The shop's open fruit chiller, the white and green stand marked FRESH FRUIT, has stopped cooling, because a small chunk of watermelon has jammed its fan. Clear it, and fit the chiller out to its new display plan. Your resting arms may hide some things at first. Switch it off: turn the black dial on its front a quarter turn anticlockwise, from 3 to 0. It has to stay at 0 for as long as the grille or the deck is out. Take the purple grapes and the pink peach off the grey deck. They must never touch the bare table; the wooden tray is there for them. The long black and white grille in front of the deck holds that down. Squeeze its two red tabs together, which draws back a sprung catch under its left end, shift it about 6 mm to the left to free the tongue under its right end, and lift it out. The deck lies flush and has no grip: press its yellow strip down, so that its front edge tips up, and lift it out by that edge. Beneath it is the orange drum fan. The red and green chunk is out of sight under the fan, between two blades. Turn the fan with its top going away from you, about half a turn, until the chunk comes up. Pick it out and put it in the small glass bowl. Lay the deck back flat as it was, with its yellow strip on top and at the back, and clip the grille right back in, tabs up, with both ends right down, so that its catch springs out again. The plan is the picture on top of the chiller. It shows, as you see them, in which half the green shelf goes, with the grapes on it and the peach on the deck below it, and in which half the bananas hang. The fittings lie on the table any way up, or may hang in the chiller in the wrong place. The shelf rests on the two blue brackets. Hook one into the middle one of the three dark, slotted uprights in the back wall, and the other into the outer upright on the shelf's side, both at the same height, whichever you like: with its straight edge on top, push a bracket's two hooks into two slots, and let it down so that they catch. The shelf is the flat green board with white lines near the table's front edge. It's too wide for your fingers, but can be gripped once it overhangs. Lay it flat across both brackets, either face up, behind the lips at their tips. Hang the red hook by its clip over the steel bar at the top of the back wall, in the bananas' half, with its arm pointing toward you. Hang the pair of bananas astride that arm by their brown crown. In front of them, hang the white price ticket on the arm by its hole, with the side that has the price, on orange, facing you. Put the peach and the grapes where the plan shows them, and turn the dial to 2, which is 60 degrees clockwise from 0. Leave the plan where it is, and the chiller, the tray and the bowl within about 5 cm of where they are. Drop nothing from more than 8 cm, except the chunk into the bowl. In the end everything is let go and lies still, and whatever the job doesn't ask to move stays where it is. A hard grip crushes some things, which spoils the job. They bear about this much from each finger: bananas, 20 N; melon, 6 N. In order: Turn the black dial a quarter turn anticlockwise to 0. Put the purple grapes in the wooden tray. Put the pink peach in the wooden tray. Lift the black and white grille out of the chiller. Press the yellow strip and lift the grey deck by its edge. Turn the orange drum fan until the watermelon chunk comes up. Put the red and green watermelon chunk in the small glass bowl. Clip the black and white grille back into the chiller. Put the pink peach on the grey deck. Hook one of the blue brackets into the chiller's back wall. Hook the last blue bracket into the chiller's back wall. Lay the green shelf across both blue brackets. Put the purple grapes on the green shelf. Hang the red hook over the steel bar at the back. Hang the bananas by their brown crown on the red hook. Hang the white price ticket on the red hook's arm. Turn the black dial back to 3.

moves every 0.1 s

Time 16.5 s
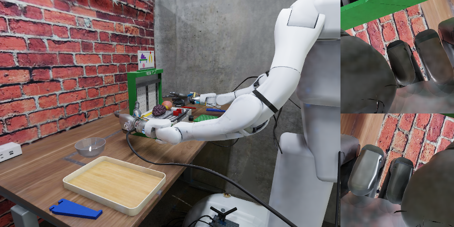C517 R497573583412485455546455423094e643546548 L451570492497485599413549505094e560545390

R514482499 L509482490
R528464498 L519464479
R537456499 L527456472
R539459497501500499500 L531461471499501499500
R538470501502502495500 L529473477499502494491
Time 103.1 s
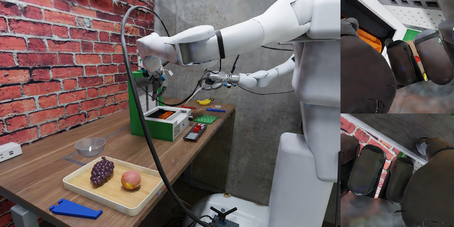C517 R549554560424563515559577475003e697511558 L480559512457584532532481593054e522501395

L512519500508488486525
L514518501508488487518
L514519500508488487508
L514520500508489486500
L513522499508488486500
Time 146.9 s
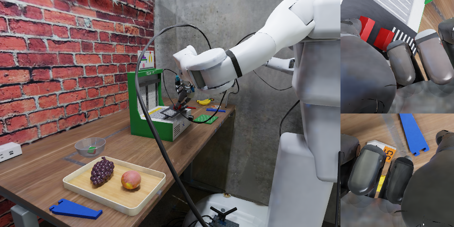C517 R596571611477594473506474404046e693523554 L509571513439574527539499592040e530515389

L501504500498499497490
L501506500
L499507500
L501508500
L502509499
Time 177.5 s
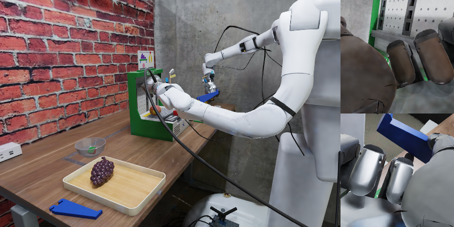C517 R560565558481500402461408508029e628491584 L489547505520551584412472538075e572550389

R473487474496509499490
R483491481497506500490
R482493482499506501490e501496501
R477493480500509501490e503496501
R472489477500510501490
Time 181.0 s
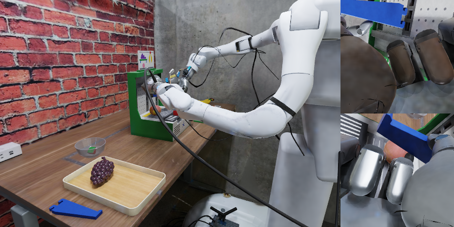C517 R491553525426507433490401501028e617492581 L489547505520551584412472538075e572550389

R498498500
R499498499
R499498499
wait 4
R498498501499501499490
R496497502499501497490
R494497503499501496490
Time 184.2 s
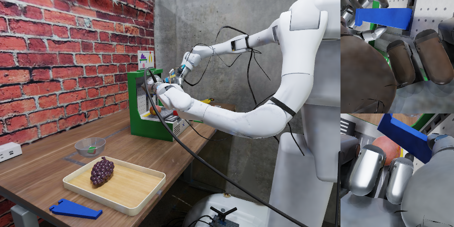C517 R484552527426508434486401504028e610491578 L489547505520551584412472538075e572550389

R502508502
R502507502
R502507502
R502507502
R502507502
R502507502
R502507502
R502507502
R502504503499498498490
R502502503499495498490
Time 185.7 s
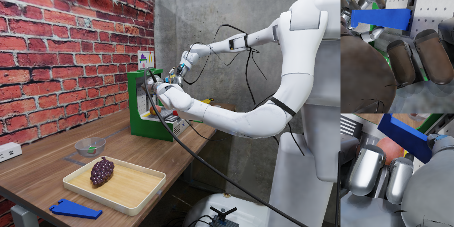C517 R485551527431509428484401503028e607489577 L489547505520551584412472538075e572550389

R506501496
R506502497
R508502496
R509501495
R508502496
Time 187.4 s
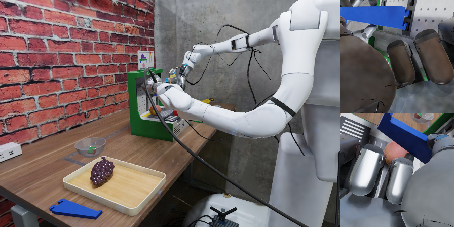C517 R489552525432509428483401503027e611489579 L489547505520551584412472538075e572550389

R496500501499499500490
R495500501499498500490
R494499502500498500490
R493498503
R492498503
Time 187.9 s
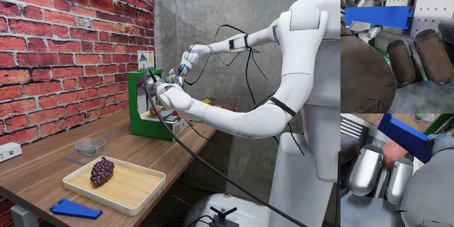C517 R487552526433509426483402504027e607489577 L489547505520551584412472538075e572550389

R494499503
R500500500
R500500500500500500490
hold
hold
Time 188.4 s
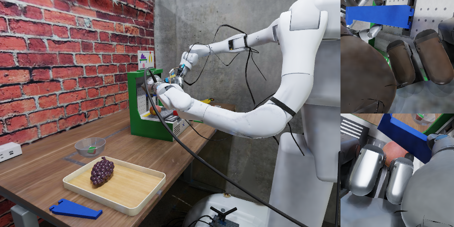C517 R487552525434509425482402504027e606489576 L489547505520551584412472538075e572550389

hold
R502498500
R505497500501501500490
R505498500
R503498499
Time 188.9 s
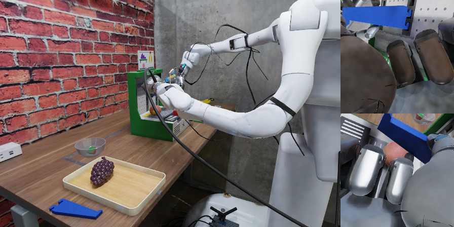C517 R488552525433509426482402504027e608489577 L489547505520551584412472538075e572550389

hold
hold
hold
R497500501500499500490
R494500501500498500490
R494500501
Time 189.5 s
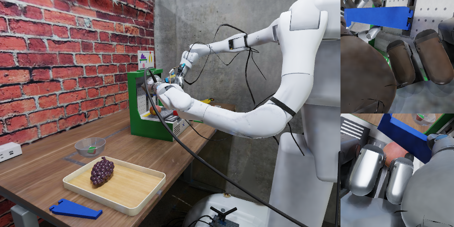C517 R487551525434509425482402503027e606489576 L489547505520551584412472538075e572550389

R494500502
R494500503
R494500504
R500500500500500500490
R500500500
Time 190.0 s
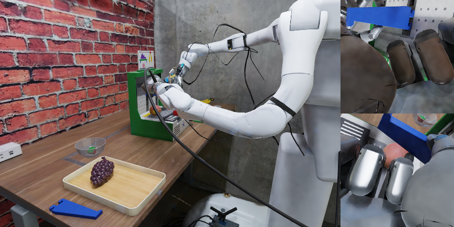C517 R486552525436509424481402504027e605489575 L489547505520551584412472538075e572550389

hold
hold
R502500501
R505500502
R505501501
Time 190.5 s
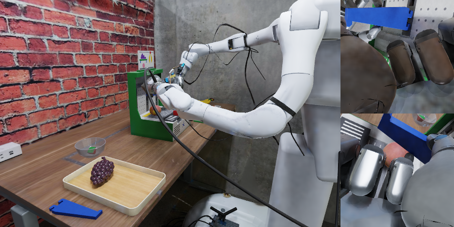C517 R487551525435509424482402503027e606488576 L489547505520551584412472538075e572550389

R502501499
R501501499
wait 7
R500500502
R501501505
R501500505
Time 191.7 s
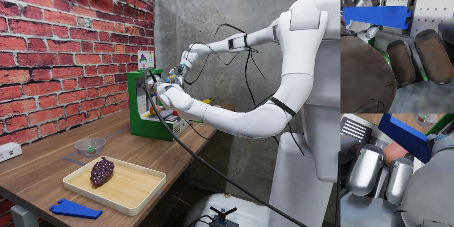C517 R488552526435509424481402504027e606488576 L489547505520551584412472538075e572550389

R500500503
hold
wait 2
R498499502
R496499503
R495499503
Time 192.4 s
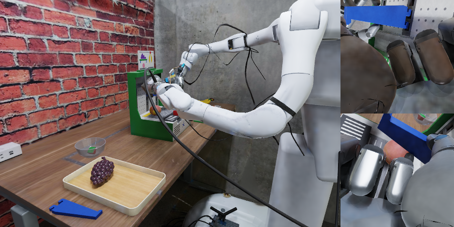C517 R487552527435509424481402504027e606489576 L489547505520551584412472538075e572550389

R494499503
R494499503
R500500500
R500500500500500500490
hold
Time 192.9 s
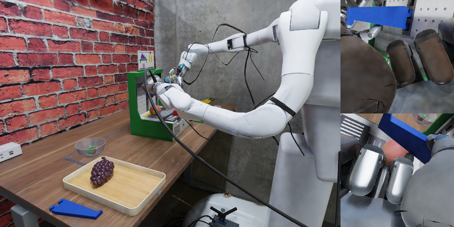C517 R487552527436509424481402504027e605488575 L489547505520551584412472538075e572550389

hold
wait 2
R500499501
R501498503
R499498503
R497499503
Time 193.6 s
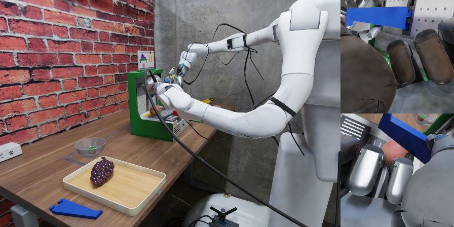C517 R487552527436509424481402504027e604488575 L489547505520551584412472538075e572550389

R496500503
R496501503
R496502503
R495502503
R500500500
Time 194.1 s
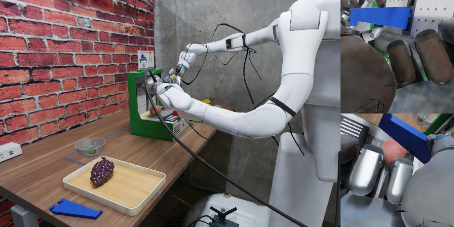C517 R485552527436509423481402504026e602488574 L489547505520551584412472538075e572550389

R500500500500500500490
hold
hold
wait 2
R501501501
R501501502
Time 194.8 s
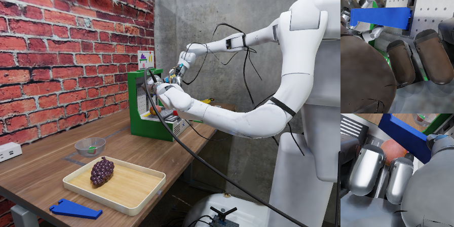C517 R485552527437509423481402504026e602488574 L489547505520551584412472538075e572550389

R500501503
R499501503
R498502503
R497502504
R500500500
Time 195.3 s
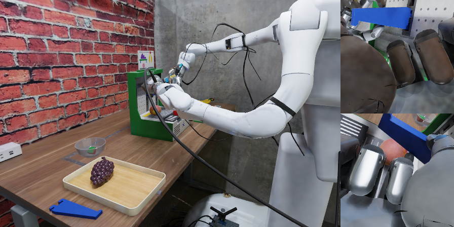C517 R485552528437509423481402505026e601488573 L489547505520551584412472538075e572550389

R500500500
hold
hold
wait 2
R499500501500498500490
R499500503500497500490
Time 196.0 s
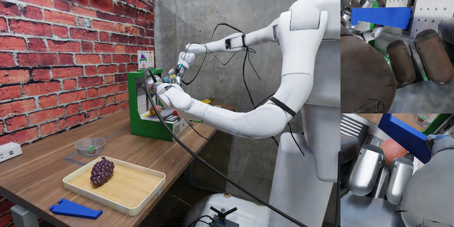C517 R485552528438509422481402505026e601488573 L489547505520551584412472538075e572550389

R498500503500497500490
R498500503
R497500503500498500490
R497500503
R497499502
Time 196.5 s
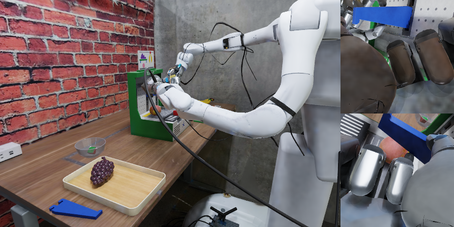C517 R484553529441509420480402504026e597488571 L489547505520551584412472538075e572550389

R498499501
R498499501
R498499501
R498499501
R500500500
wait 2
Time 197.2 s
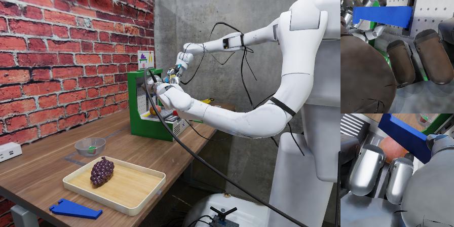C517 R484553529441509420481402503026e597488571 L489547505520551584412472538075e572550389

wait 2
R500501500
R501503500
R501505500
R500506500
R500504500
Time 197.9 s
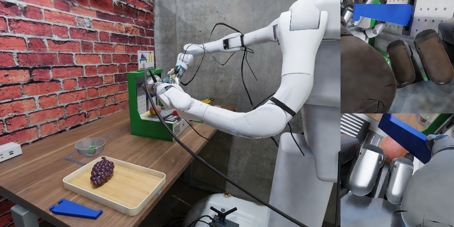C517 R484554529440508420481402504026e597488571 L489547505520551584412472538075e572550389

R500502500
hold
hold
R501501500500500499524
R501501500500500499524
R500501500500500500519
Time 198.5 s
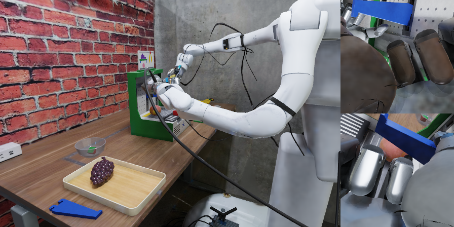C517 R484554529440509420480402504043e597489570 L489547505520551584412472538075e572550389

hold
hold
R502501499
hold
R508501504
R514500507
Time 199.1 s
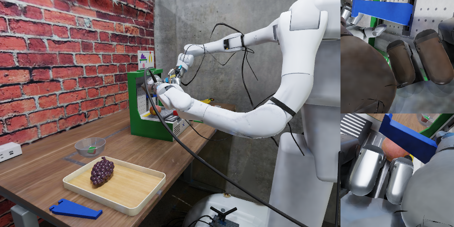C517 R486554530441509420480402504045e599489571 L489547505520551584412472538075e572550389

R514500508
R508499503
R506499502
R506499503
R506499505
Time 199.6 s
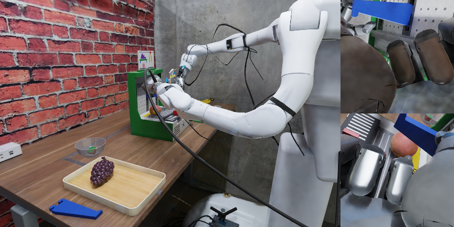C517 R491555532441509420480402504045e604489575 L489547505520551584412472538075e572550389

R506499504
R506499504
R506499504
R504499503
R502499501
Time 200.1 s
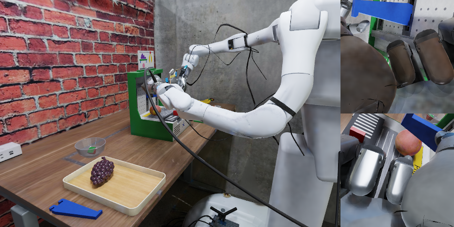C517 R494555534441509420480402504045e607488577 L489547505520551584412472538075e573551389

hold
hold
R499498501
R499499501
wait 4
L502506486499494500500
L504511472497488500500
L507513471497488500500
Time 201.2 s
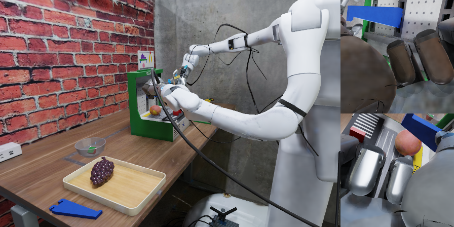C517 R494555534440508420480402504045e607488577 L489549500512553584409472531075e578551386

L508513470498487499493
L507514467498485499493
L507513471498487499500
L507512471497487498500
L505512467497485498500
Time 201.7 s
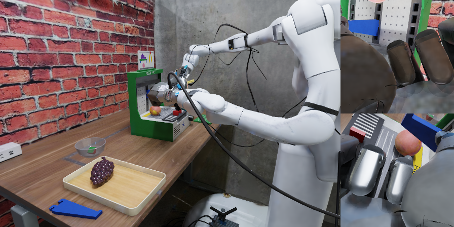C517 R494555534440508420481402504045e607488577 L491555484491558581404473508071e599552381

L506509473498488498500
L505510472498487496500
L502510467497484496500
L503508474498488497500
L503508475498488496492e524494500
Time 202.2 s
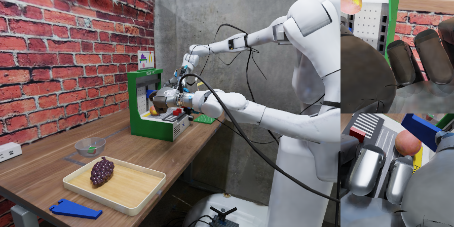C517 R494555534440508420481402504045e607488577 L491559470475562574403477487068e615550381

L500509469497484495492
L502506478498489496500
L501505479499489495500
L497506470497484494500
L499504479499489495500
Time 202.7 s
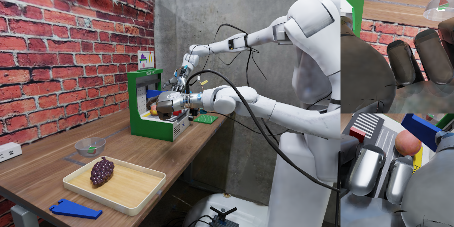C517 R494555534440508420481402504045e607488577 L490562456464568563408483465062e624549385

L499502481499489494500
L494504471497485492500
L495499483500490495500
L493497484501490496494
L489501473499485493494
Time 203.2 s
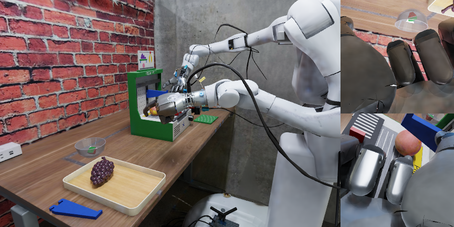C517 R494555534440508420481402504045e607488577 L487565444459575552416491447058e624550392

L492498483500489495500
L489495486501490495500
L486499476500486492500
L487497483501490495500
L485496486502491495493e470508512
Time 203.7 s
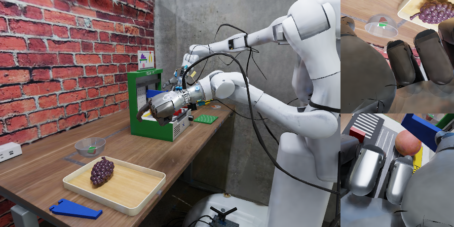C517 R494555534440508420481402504045e607488577 L482564434458580544426498433057e616554400

L482498475500487492493
L482495481501489495500
L480494484502490495500
L479498476502487493500
L479496479502489495500e467501528
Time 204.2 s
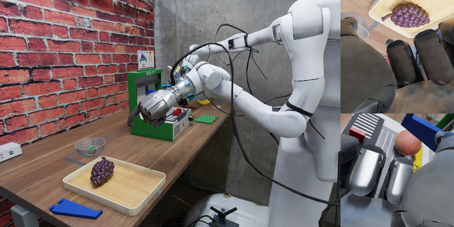C517 R494555534440508420481402504045e607488577 L474564423461585535442507419049e599557408

L478496479503489495500e467498528
L477499475504488493500
L477497476504488494500
L477497475504489495500
L476499473505488494500
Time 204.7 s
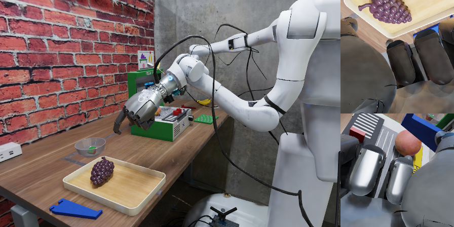C517 R494555534440508420481402504045e607488577 L464564412464588532459516410049e582555418

L476499471505488494500e461487521
L475499472505488495500e462485521
L477502472506489495500
L477503471507489495500
L478503467507488495500e461479511
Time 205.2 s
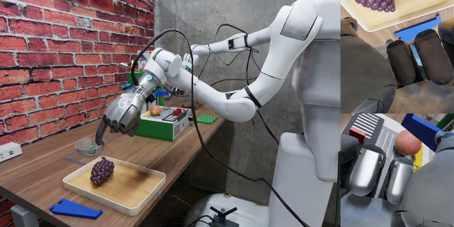C517 R494555534440508420481402504045e607488577 L452565395467589533482528406049e561547425

L479504467507488496500e462477512
L481505472507489496500
L487504481505493497500
L489502483504494498500
L491504484504494498500e482485506
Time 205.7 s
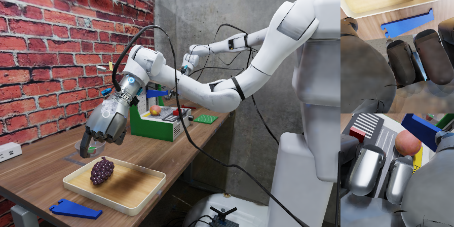C517 R494555534440508420481402504045e607488577 L445568384467588535498537407049e548539427

L491504485504495499500e483484508
L493504490504496499500
L495504492503497499500
L496502492502497499500
L496501493502497499500
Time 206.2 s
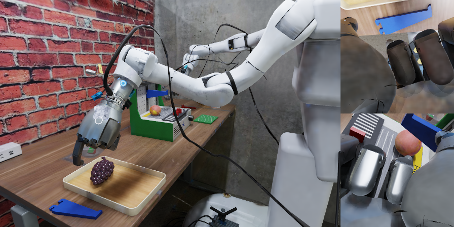C517 R494555534440508420481402504045e607488577 L442569379467587538504541409049e542534428

L496501493502498499500e490490504
L496501493502498499500e491490504
L496502495502497499500
L498502497
L499500498
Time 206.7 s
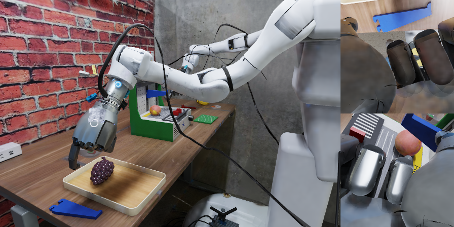C517 R494555534440508420481402504045e607488577 L440570376467586538508543410049e539530428

hold
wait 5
L500512493494505502500
L499525487488510504500
L503535484485512503500
L504535485485512502500
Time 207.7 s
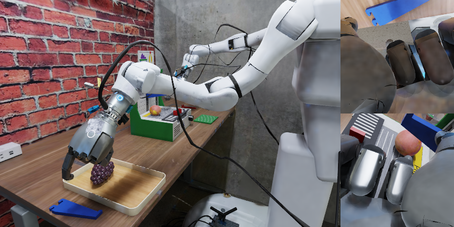C517 R494555534440508420481402504045e607488577 L439578371466589529494529404049e547538426

L504534484485512503500
L504535484485511503500
L506525490490506501500
L505523493492506501500
L500522493491508502500
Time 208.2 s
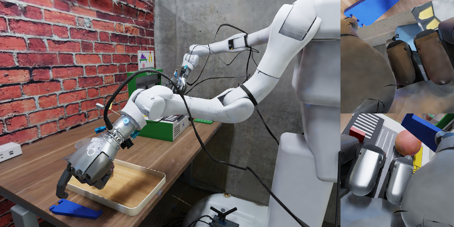C517 R494555534440508420481402504045e607488577 L438589365463592516478508403049e558547421

L503525492491508501500
L504522495495505500500e514508488
L504517497
L503513498
L501511500
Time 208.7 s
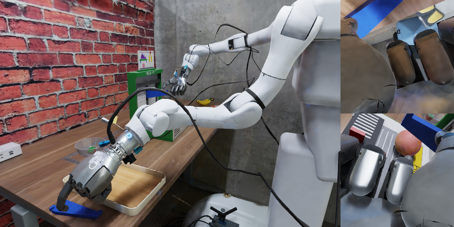C517 R494555534440508420481402504045e607488577 L439597363463592512473502404049e563550418

L501510500
L501510500
L501510500499501500500
L501509500
L501507500
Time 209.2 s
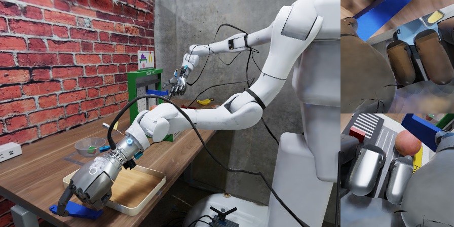C517 R494555534440508420481402504045e607488577 L439601363463592511472500404049e563550417

L501504501
L501502501
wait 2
L501504500
L500507500
L501506500
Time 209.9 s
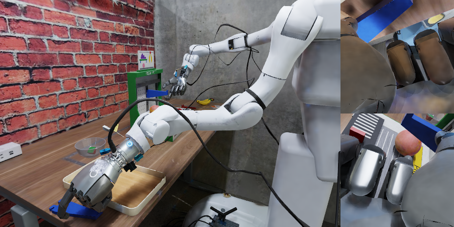C517 R494555534440508420481402504045e607488577 L439603363463592511472501404049e563550417

L501506501
L500507500
L501508501
L501505501
L500503501
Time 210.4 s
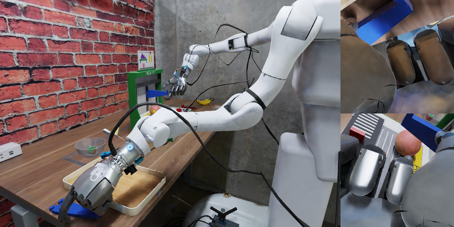C517 R494555534440508420481402504045e607488577 L439605363463592511472500404049e563550417

L500505501
L500505501
L500500500
hold
hold
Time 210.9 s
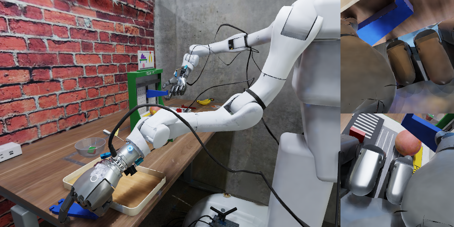C517 R494555534440508420481402504045e607488577 L439605363463592511472500404049e563550417

hold
L500500500500500500460
L500500500499500500460
L500500500499500500474
L500501500500500500474
